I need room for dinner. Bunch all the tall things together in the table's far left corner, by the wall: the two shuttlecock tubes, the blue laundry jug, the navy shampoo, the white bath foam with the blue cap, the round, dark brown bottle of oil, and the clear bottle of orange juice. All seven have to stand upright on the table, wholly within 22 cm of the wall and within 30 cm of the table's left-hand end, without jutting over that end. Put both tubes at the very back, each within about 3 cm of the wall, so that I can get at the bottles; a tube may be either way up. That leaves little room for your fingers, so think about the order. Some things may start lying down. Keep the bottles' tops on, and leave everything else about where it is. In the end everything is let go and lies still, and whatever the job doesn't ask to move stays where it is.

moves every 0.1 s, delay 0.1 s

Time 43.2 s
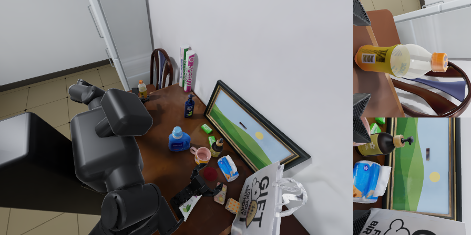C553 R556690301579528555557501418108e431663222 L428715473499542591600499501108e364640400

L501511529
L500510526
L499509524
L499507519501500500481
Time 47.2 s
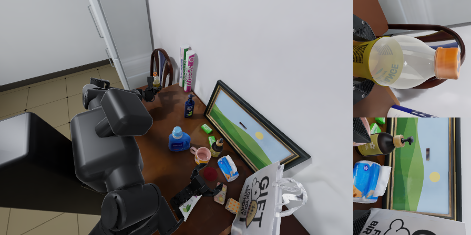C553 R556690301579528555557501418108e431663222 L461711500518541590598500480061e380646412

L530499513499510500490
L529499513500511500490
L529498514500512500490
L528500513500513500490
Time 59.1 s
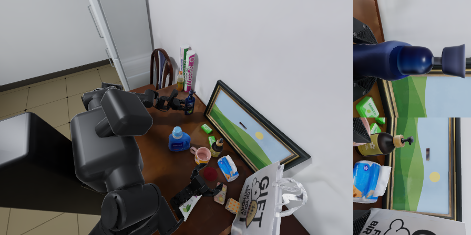C553 R556690301579528555557501418108e431663222 L533705431591537519520500402053e393655412

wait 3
L503500510500495500490
L505501521500491500490
L507499528500489500490
L508498531500488500490
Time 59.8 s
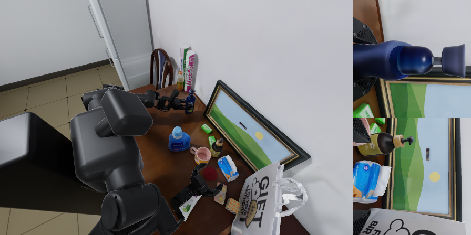C553 R556690301579528555557501418108e431663222 L534705436589537526528500404053e395658411

L509496532500488500490
L508497532500489500490
L508496532500489499490
L508497532500489499490
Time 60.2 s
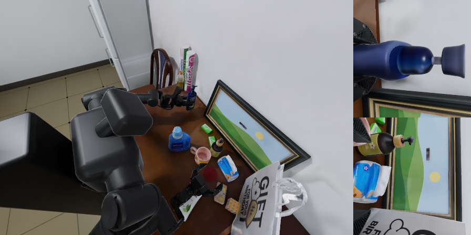C553 R556690301579528555557501418108e431663222 L536705446584538539541501409053e400661410

L508497531501490499490
L508497531501491499490
L508498531500491499490
L508499531500490500490
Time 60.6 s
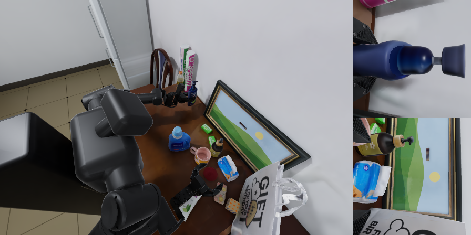C553 R556690301579528555557501418108e431663222 L539704458578537550554500416053e407665409

L507499531501489500490
L507500531501488499490
L507504530500486500490
L506505530500485500490
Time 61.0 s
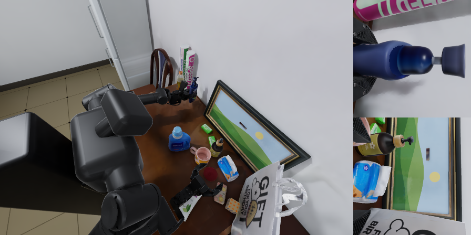C553 R556690301579528555557501418108e431663222 L542705472568536564568500427053e418668406

L507507529499484500490
L505509529499482500490e543504486
L506507526500486500490e540500488
L506505523500491500490
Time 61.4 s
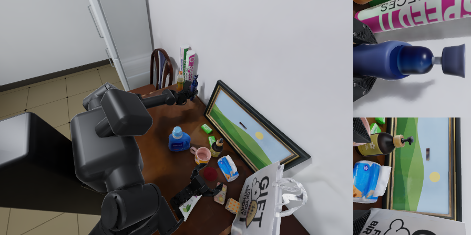C553 R556690301579528555557501418108e431663222 L543708482553537576582501443053e431670402

L504503520500493500490
L504503515500496500490
L504503511
L502503510
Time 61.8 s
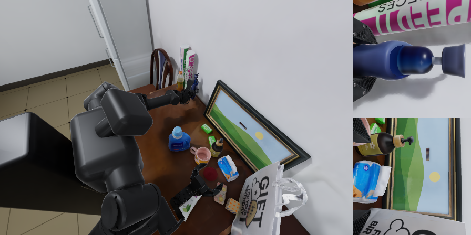C553 R556690301579528555557501418108e431663222 L545711489545538581587500451053e441668401

L503502508
L502500505
L502501503
L501504501
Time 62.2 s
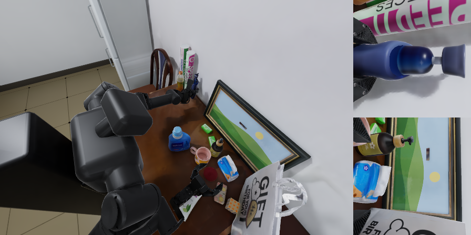C553 R556690301579528555557501418108e431663222 L546712493545538581587500451053e444667401

L501506501
L501505501
L501502501
hold
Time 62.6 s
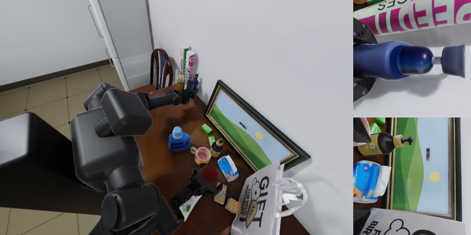C553 R556690301579528555557501418108e431663222 L546714493545537581587500452053e446666400

hold
hold
L500501499500501500514
L500501499500501500512
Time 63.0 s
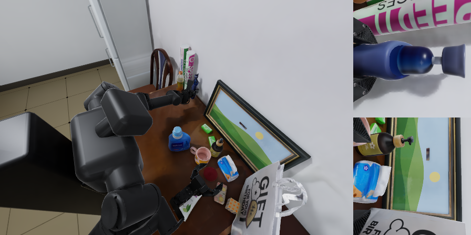C553 R556690301579528555557501418108e431663222 L546714493545537581587500451053e446666400

L499501500500500500510
L499504499
L499503500
L499502499
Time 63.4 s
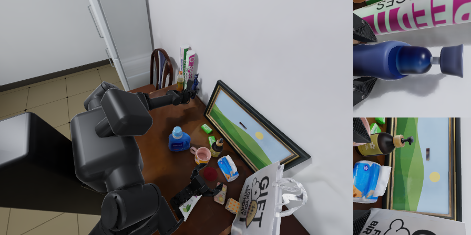C553 R556690301579528555557501418108e431663222 L546714493546537581587500451063e445666401

hold
R497502497498499502500 L495497491
R494504495496498504500 L490493483
R493503493495498505500e513490475 L487491477
R493503493495498505500e517489470 L485490475
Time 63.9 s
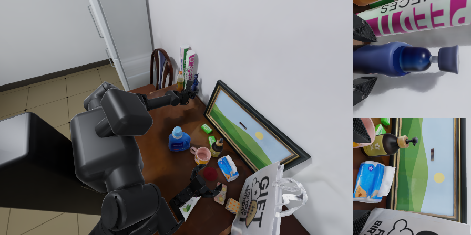C553 R555692300577533554557501418108e431662220 L544712489545537581587500451063e440669400

R493504493494497504500 L485490474
R494504493494498505500 L485490473
R494504492494498505500e513492483 L485492472501502499500
R495502493495498504500e515491481 L485494472501503499500
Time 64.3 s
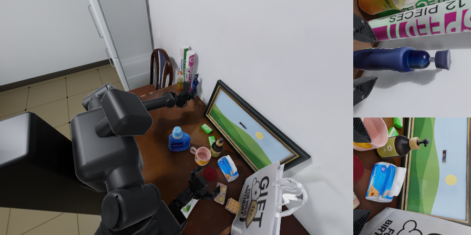C553 R552694297572543554560500420108e436659213 L538708478546536581587500451063e429673399

R494504492494497504500 L484496473501504500500
R493504493494498505500 L485495472501505499500
R494503493494498505500 L484496472502505499540
R496502494495498504500e513499492 L484497472502505499540
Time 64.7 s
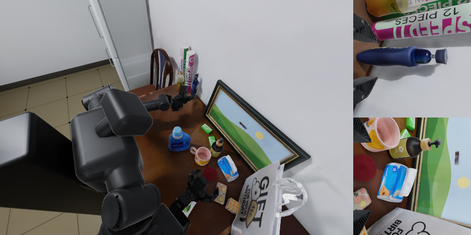C553 R549697294567552552562498422108e440658208 L533705469550535579585500447063e419675397

R497502493495498504500e514498491 L485497472501505499536e473503491
R496503492494498504500 L485497471501505500518e473502490
R497502493495498504500 L484497471501505499507
R496502494495498504500 L484497472502505499500
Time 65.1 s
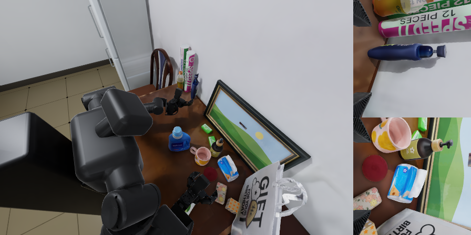C553 R546699291561562550565497424108e445658206 L527703456557532576580500440107e406675394

R497502494495498504500 L484498472502505499500
R497502494495498504500 L485498471501506500500
R498502494495498504500e521506498 L485498470501506500500
R498502494495498504500e523505497 L485496471501506499500
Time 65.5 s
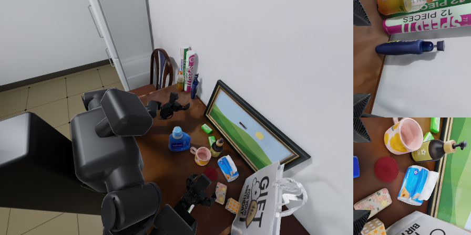C553 R542701289554570547568497426108e450661207 L521702445563529572576500434108e396673393

R500504492494499504500 L484497471501506500500
R500504492494499504500 L484497471501506500500
R500503495495499503500e523509504 L485496471500506500500
R500503494495499504500e524507504 L484497471500506500500
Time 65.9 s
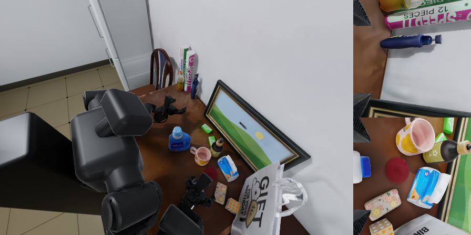C553 R540704287547577542570496428108e458665208 L515700434568528567570501429108e386669392

R499506492494498505500 L484495471500506500500
R502504493495499504500 L484496471500506501500
R500505493494499504500 L484495472500506501500e479487496
R498506492494499505500e530484483 L484495472500506501500e479486495
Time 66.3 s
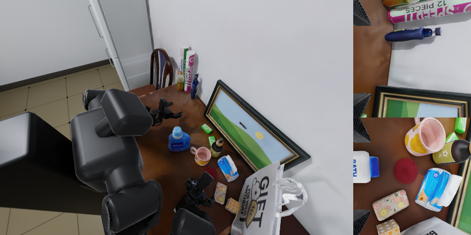C553 R538706285541583538571496430108e467667209 L510698424573528562565501424108e379665392

R496507494494498505500e530476478 L483495472500506501500
R495508492494498505500 L483494472500506501500
R492509492494498506500 L483494473499506501500
R493507493494499506500e530467480 L484494473499506501500
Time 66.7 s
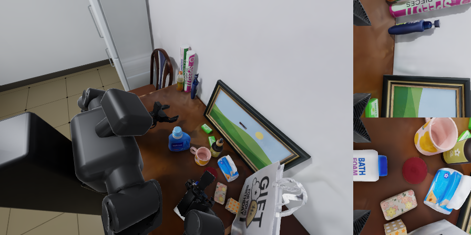C553 R537708282535588532573496432108e478659202 L503696413578528556558502419108e371658392

R493506493494499506500e533462480 L484494473499506501500
R491508490493498506500 L483494472499506502500
R490507491493498506500 L484494472499507502500
R491505492494498506500e525476495 L485495471499507502500
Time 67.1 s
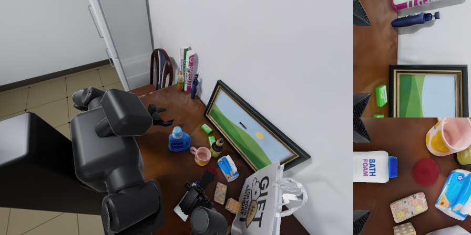C553 R534710279526594524574497433108e490646195 L496693401582531548550502413108e365649394

R492504493494499505500e524475496 L486497470499508502500
R491505492494499505500 L487497469498508502500
R490505492494499506500 L489499469498509503500e494484504
R491503492494499505500 L490500468498509503500e495486504
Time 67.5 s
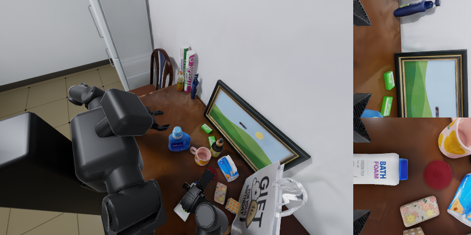C553 R530712277519596518575497434108e498639194 L491691391586533540542502409108e362642397

R491502492494499505500 L492502469499509503500
R490502492494499505500 L494503467499510503500
R491502492494499505500 L497504467498511504500
R491502493495499505500 L498506467498511504500
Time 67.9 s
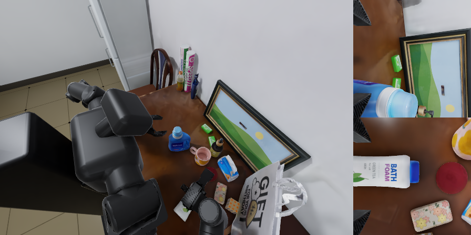C553 R525713273510599510576499435108e505632195 L488692376589538526527502404108e361638399

R496501496497500502500 L500503480499507502500
R496500496498500502500 L502503484499506501500
R494500496497500503500 L503504482499507502500
R495500496497500503500 L502505482500507502500
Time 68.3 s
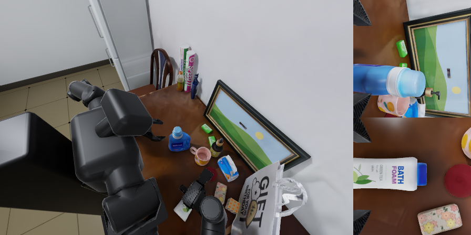C553 R523713272506600506577499436108e508630196 L488694368590541517518501402108e363638400

R497500498 L502501489500504501500
R498500497498500501500 L503502491500503501500
R497501497 L503502490499503501500
R497501498499500501500e505493501 L503502491499503500500
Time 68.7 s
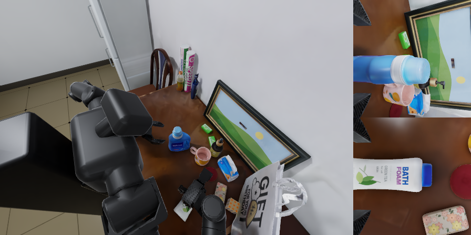C553 R521713271503600502577499436108e510629197 L489696363589544510510501401108e364639401

R497500498e505492501 L503501492499503500500
R498500498498499501500 L502503494500503501500
R498500499 L502503494500503501500
R498500500499500501500e504496502 L503502493500503501500
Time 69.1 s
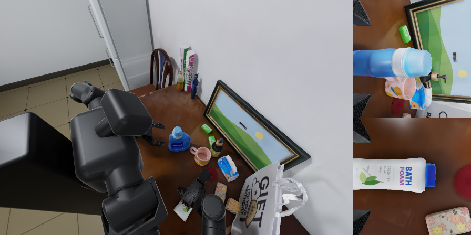C553 R520713270502600500577499436108e511628197 L489697360589545506506501400108e364641400

Re504493501 L502501495
L501499498e504501504
Le503499505
hold
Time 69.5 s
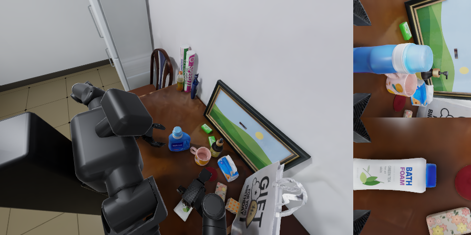C553 R520713269501600499577499436108e512628198 L490698358589546504504501400108e365642401

hold
hold
R500511502 L510506501
R502521504500501500500 L519512502500498500500
R501527504 L525512503
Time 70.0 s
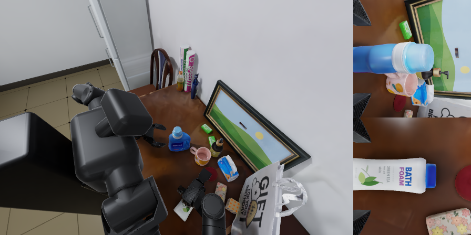C553 R520716270501600499577499436108e511630198 L492700358589546504504501400108e366645399

R501528503 L527511502
R499528502 L527510502
R498528501e496515505 L526510502
R498525500e497511504 L522509502
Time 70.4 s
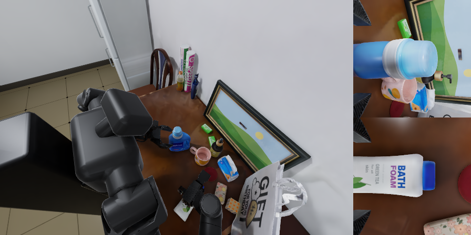C553 R520727271501600500577499436108e509640200 L502705359589546505505501400108e370657393

R499522500 L520508502
R500517500500501501496 L515507501500500499476
R499514500 L512505501500500499476
R500508499500500500460 L507503500500500500460
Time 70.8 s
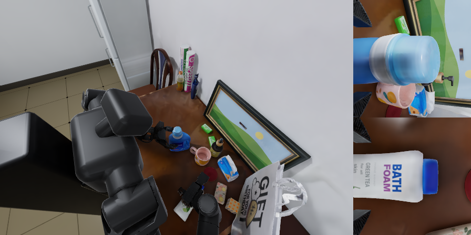C553 R520734271501600500576499435107e508643202 L509708359589545505505501400099e375663390

R498504499500500500460 L503500500500500500460
R499501499500500500460 L500500499500500500460
R502501499500500500460 L500500499500500500460
R502501499500500500460 L500500499500500500460
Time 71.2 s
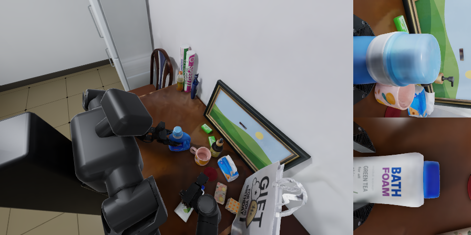C553 R520736271500600500576500435083e507644202 L510708359589545505506501400061e376664389

R501500499500500500460 L500500500500500500460
L500501500500500500460
L500501500500500500460
R501494499 L500495500
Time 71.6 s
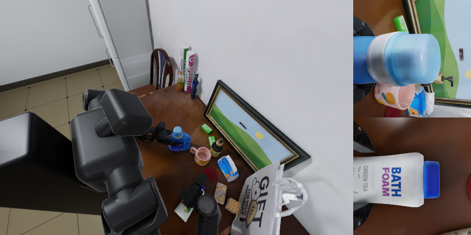C553 R520736271500600500576501435083e507644202 L510708359589545505506501400058e376664389

R501488500 L500489500
R500476502 L500475499
R501467503 L502462499
R503477502 L506465501499500496490
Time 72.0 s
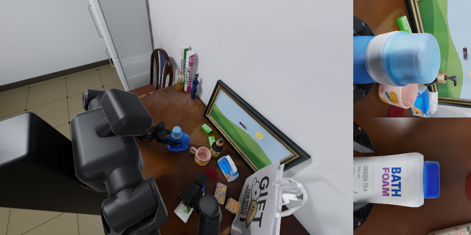C553 R519732270499600500576500435083e508641201 L508708359587549505505501400058e376664390

R503492502 L507476502500499495490
R500498502 L505487502500499497490
R499498502 L505488500
R499499502 L506487501500500497490
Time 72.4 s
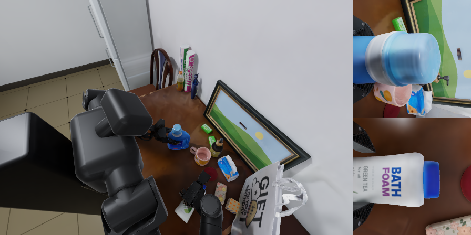C553 R520726270500600500576500435083e510638200 L509702359587548505505501400057e376664390

R499499502 L506486501500500496490
L504490501
L502495500
L501498500
